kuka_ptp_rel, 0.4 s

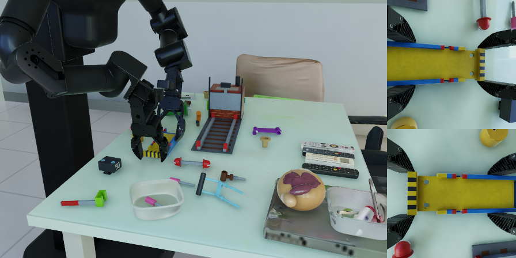R joints -3 -42 57 -121 31 53 54, 208 -108 22, -2 27 -96, 100 3 -1, 68. L joints -19 49 -73 -118 6 43 -24, 203 49 23, 1 -50 -87, -100 -4 1, 68. Camera 648 -1114 556, -26 89 -37, 96 28 0

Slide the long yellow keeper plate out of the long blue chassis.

R: PTP_REL {A1 0.79, A2 -1.59, A3 -1.31, A4 -0.27, A5 -1.18, A6 -1.42, A7 -0.54}
R: GRIP(27.3)
L: GRIP(27.3)
